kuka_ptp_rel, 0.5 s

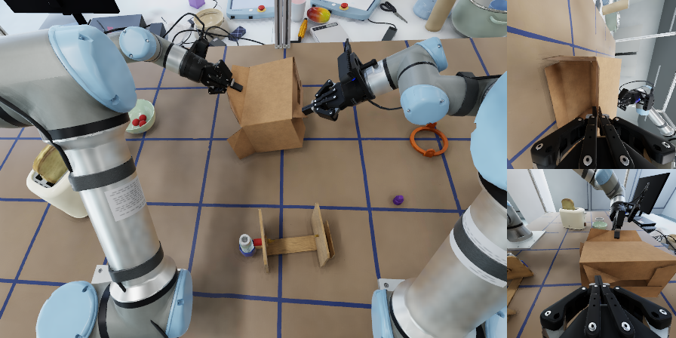R joints 85 -73 115 -128 -35 -96, 535 -71 161, 3 82 -58, 100 -3 0, 1. L joints -79 -128 -82 -101 33 42, 637 133 146, -19 -89 -41, -2 -42 91, 3. Camera 1 -2 775, 49 10 -87, 6 -100 -8

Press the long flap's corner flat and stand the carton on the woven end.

R: PTP_REL {A1 1.28, A2 1.54, A3 1.14, A4 -4.51, A5 0.07, A6 2.22}
R: GRIP(0.5)
L: GRIP(0.0)
